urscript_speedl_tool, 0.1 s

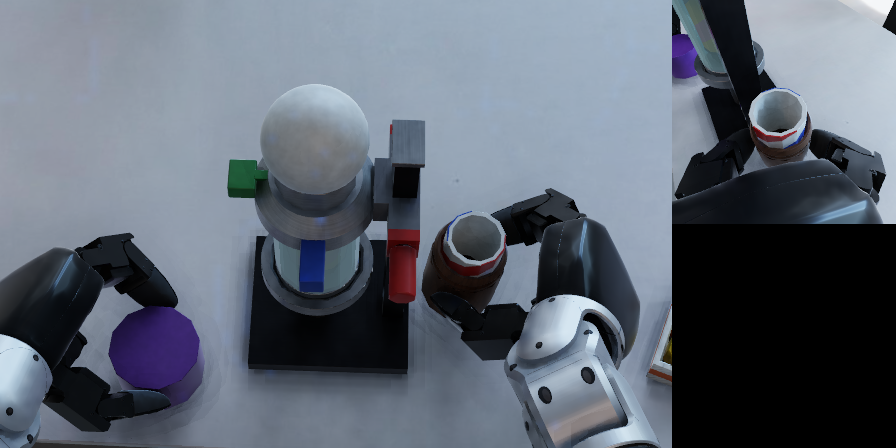R 92 815 390, -70 59 39, 50 2 86, 47, tips -16 47 128, -17 103 125, -50 35 57. L -111 818 334, 71 71 -2, 1 2 100, 56, tips 10 48 127, 12 114 135, 44 38 56. Camera 863, 0 89 46, 100 0 0

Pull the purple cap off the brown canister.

speedl(in_tool([0.000, 0.000, 0.000, 0.00, 0.00, 0.00]), a=5) # right
rq_move(255) # right
set_thumb([0.000, 0.000, 0.000]) # right
set_index([0.000, 0.000, 0.000]) # right
set_middle([0.000, 0.000, 0.000]) # right
speedl(in_tool([-0.002, 0.002, 0.006, 0.00, 0.00, 0.00]), a=5) # left
rq_move(219) # left
set_thumb([0.000, 0.000, 0.000]) # left
set_index([0.000, 0.000, 0.000]) # left
set_middle([0.000, 0.000, 0.000]) # left
